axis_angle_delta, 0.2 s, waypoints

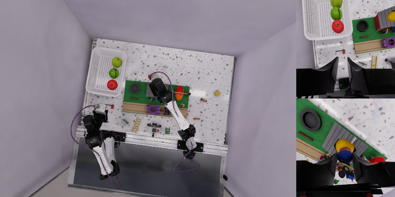R 395 10 142, 36 27 -89, 59 -81 -1, 41. L 205 338 239, 76 -9 -65, -12 -99 -1, 27. Camera 274 52 1429, 4 1 -100, 13 -99 -1

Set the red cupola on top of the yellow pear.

right position: 0.0 0.0 0.5; rotation: 0.69 -0.72 0.01 1.3; gripper: 3.0
left position: 0.0 0.0 0.0; gripper: 2.7
